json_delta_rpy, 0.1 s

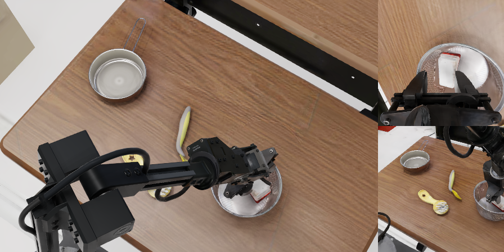R 296 -141 51, 34 -11 -93, -89 28 -35, 38. Camera 9 -200 866, 34 22 -91, 54 -84 0

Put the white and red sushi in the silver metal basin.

{"arm": {"position": {"x": 0.6, "y": 0.1, "z": -4.8}, "rotation": {"roll": 0.1, "pitch": 0.3, "yaw": 0.0}, "grip": 0.75}}
